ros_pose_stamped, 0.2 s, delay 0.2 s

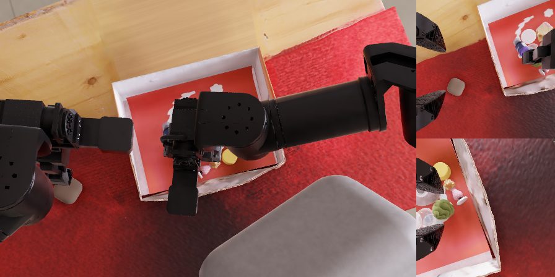R 331 31 42, 0 0 -100, 41 91 0, 49. L 380 230 183, 1 0 -100, -93 38 0, 62. Camera 152 61 1158, 18 -6 -98, -32 -95 0
right_pose: {position: {x: 0.3305, y: 0.0312, z: 0.0416}, orientation: {x: -0.210, y: -0.978, z: -0.001, w: 0.000}}
right_gripper: {position: 0.0486}
left_pose: {position: {x: 0.3797, y: 0.2296, z: 0.1832}, orientation: {x: -0.557, y: 0.831, z: 0.000, w: 0.003}}
left_gripper: {position: 0.0624}

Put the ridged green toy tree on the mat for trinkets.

right_pose: {position: {x: 0.3288, y: 0.0321, z: 0.0220}, orientation: {x: -0.210, y: -0.978, z: 0.003, w: 0.000}}
right_gripper: {position: 0.0057}
left_pose: {position: {x: 0.3797, y: 0.2296, z: 0.1832}, orientation: {x: -0.557, y: 0.830, z: 0.000, w: 0.003}}
left_gripper: {position: 0.0625}
